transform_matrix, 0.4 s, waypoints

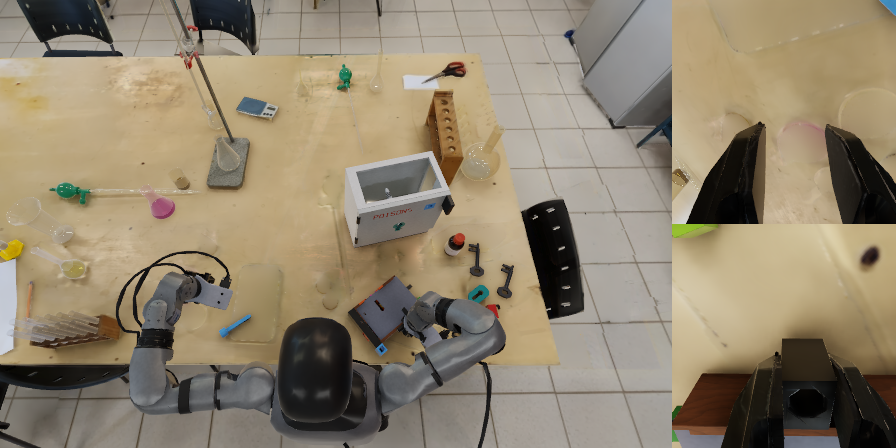R 159 -218 22, -1 -1 -100, -62 79 0, 24. L 238 311 153, 28 -4 -96, -91 32 -27, 33. Camera -12 -25 1024, 44 1 -90, 0 -100 -1
right matrix: -0.785 -0.619 -0.009 0.159 -0.619 0.785 -0.007 -0.218 0.011 0.000 -1.000 0.022; gripper: 0.024
left matrix: -0.319 -0.907 0.276 0.238 -0.946 0.322 -0.037 0.311 -0.056 -0.273 -0.960 0.153; gripper: 0.033

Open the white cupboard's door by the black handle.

right matrix: -0.779 -0.627 -0.020 0.159 -0.627 0.779 -0.016 -0.218 0.025 0.000 -1.000 0.022; gripper: 0.038
left matrix: -0.318 -0.907 0.276 0.238 -0.946 0.321 -0.036 0.311 -0.056 -0.273 -0.960 0.153
